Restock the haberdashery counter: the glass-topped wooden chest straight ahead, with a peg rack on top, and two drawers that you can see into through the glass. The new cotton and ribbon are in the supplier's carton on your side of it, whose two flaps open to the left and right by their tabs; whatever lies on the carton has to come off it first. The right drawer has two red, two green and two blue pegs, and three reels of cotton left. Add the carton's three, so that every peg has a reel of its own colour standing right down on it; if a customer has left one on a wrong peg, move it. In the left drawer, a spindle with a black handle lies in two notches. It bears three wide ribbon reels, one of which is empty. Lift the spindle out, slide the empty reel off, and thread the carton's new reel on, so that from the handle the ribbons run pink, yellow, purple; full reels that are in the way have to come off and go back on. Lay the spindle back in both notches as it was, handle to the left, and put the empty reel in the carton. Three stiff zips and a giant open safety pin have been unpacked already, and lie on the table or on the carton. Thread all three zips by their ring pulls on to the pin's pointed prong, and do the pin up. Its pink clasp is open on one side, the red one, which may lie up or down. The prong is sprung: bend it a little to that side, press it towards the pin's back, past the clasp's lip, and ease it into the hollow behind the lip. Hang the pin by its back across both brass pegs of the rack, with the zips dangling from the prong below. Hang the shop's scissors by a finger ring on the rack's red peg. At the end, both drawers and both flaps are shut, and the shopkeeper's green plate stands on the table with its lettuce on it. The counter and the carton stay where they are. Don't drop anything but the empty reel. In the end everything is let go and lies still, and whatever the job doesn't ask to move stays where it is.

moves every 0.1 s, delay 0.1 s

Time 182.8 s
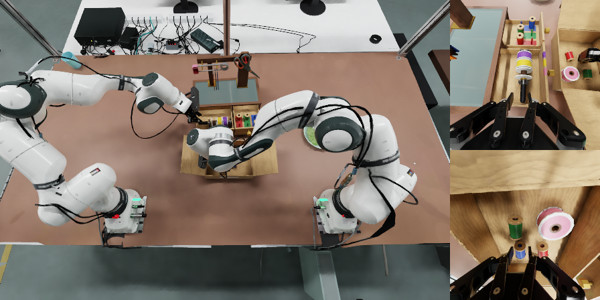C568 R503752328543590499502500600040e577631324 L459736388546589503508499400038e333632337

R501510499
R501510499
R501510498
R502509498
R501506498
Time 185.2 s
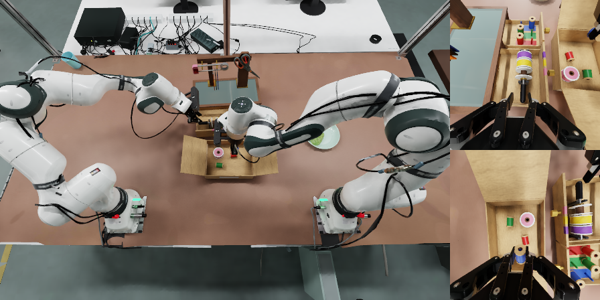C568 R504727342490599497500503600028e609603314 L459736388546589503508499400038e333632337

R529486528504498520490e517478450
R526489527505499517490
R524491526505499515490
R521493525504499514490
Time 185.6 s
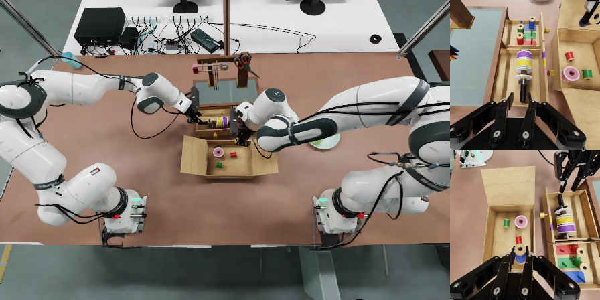C568 R511722351464593497497503600028e618597305 L459736388546589503508499400038e333632337

R518495524503499514490
R516495525502499515490
R511494523500499518490
R508492522498498523490
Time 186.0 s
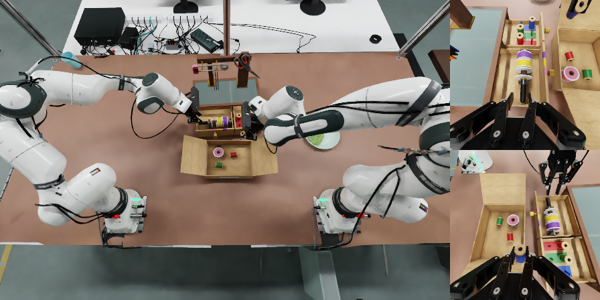C568 R517722359456590501497497600028e624597305 L459736388546589503508499400038e333632337

R507491523496497527490
R507491525494496530490
R507490527494496532490
R508491530494496534490
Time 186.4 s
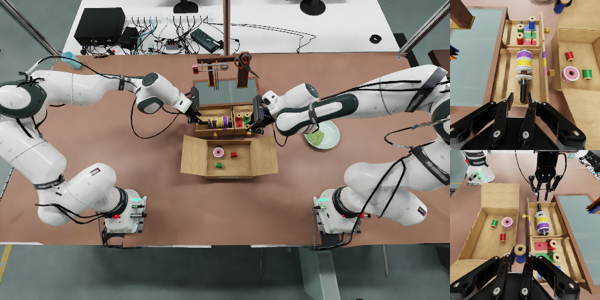C568 R522721368439579501496496600028e640604319 L459736388546589503508499400038e333632337

R508492530495496535490
R509493533496496532490
R509493537496497529490
R507493536497497525490
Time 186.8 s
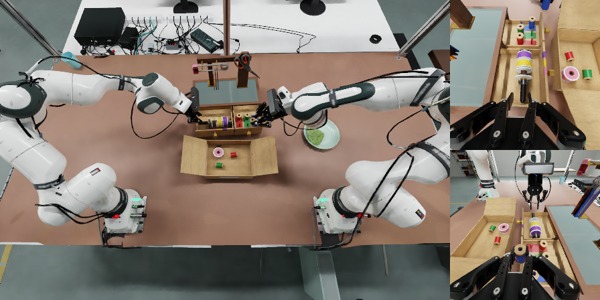C568 R528722378420560496494499600028e664625335 L459736388546589503508499400038e333632337

R509498537498497518490
R511502538499497513490
R512507538499498508490
R509505528500498505490
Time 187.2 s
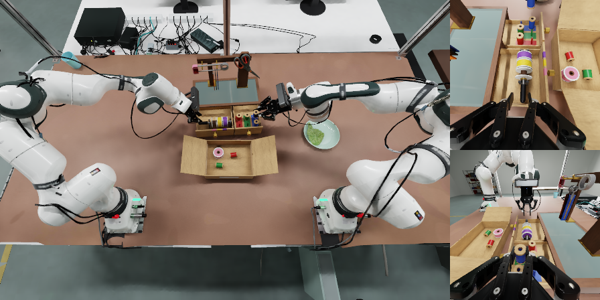C568 R532723390411545494493500600028e677643339 L459736388546589503508499400038e333632337

R506512520500498503490e504522507
R503517512501497502490e502522508
R500518506500498502490
R496518503499498502490
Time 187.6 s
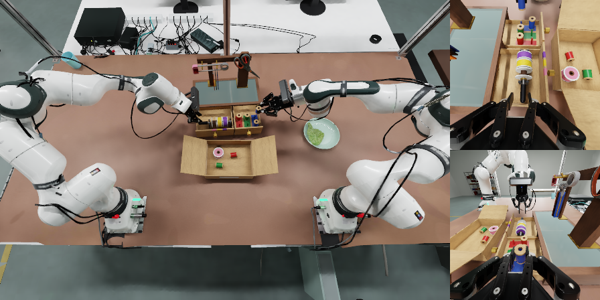C568 R536727397410544494493499600028e679648340 L459736388546589503508499400038e333632337

R494517500499498503490
R493512499500498502490
R493510499500498502490
R494509500
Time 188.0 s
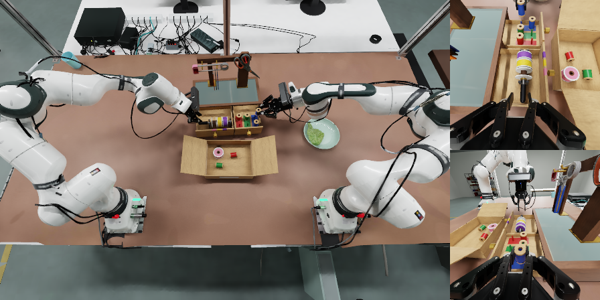C568 R536732397410543494493501600028e679652342 L459736388546589503508499400038e333632337

R495508500
R495507500
R495506500
R495505500
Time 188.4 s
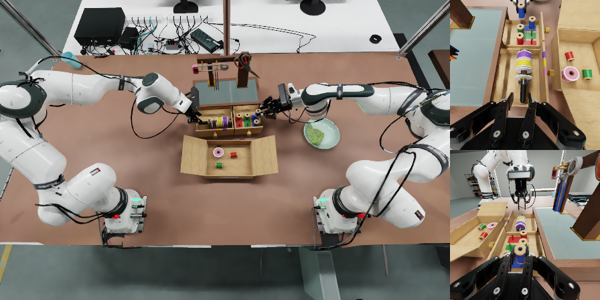C568 R536734397410543493493501600028e679654342 L459736388546589503508499400038e333632337

R495505500
R495505500
R494506500
R494507500
